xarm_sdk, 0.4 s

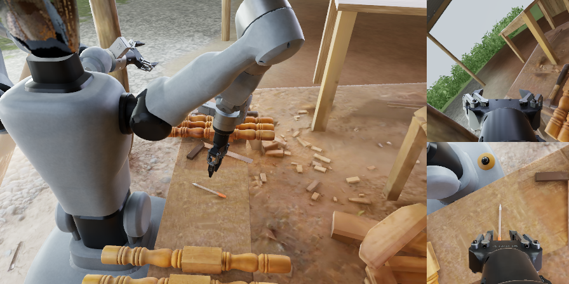R 145 -342 87, -7 17 -98, 90 -41 -14, 39. L 517 -72 367, 90 -36 -22, -41 -62 -67, 90. Camera -623 -392 781, 80 5 -59, 6 -100 0
right.set_servo_cartesian([145.5, -342.4, 86.7, -172.2, -7.4, 64.6])
right.set_gripper_position(323)
left.set_servo_cartesian([517.3, -72.3, 366.5, -108.3, -45.3, -98.7])
left.set_gripper_position(750)

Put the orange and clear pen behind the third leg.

right.set_servo_cartesian([140.3, -344.2, 86.5, -172.2, -7.1, 63.2])
right.set_gripper_position(317)
left.set_servo_cartesian([517.0, -68.1, 353.0, -110.7, -44.6, -96.5])
left.set_gripper_position(753)
